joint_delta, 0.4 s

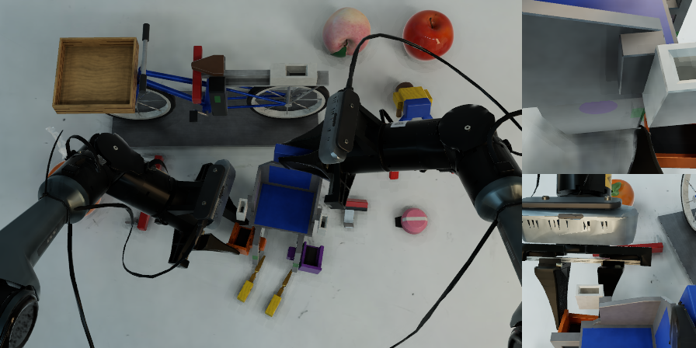R joints 10 112 -82 69 63 -104, 398 -40 178, 11 85 -51, 98 -17 -7, 14. L joints -15 120 -75 -56 65 119, 320 34 64, -21 -71 -67, -97 26 3, 38. Camera 96 -8 934, 34 1 -94, 2 -100 0

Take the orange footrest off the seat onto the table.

R488500495495472485486 L479471520534454388494
